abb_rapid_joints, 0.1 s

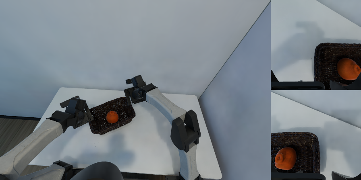R joints 33 120 106 -41 -5 9, 414 -6 147, 44 39 -81, 48 -86 -16, 64. L joints -14 67 49 -40 -18 -41, 267 260 148, 56 17 -81, 49 -86 15, 62. Camera -52 -34 834, 65 2 -76, 5 -100 2
T_ROB_R: MoveAbsJ [33.2,119.6,106.0,-40.8,-5.0,8.6], vmax, fine, tool0;
T_ROB_R: g_MoveTo 63.9;
T_ROB_L: MoveAbsJ [-14.4,67.2,49.0,-40.1,-17.9,-41.4], vmax, fine, tool0;
T_ROB_L: g_MoveTo 62.3;

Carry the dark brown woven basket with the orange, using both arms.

T_ROB_R: MoveAbsJ [33.5,121.7,104.5,-37.0,-4.8,8.8], vmax, fine, tool0;
T_ROB_R: g_MoveTo 63.8;
T_ROB_L: MoveAbsJ [-14.1,69.4,45.5,-34.0,-17.7,-41.0], vmax, fine, tool0;
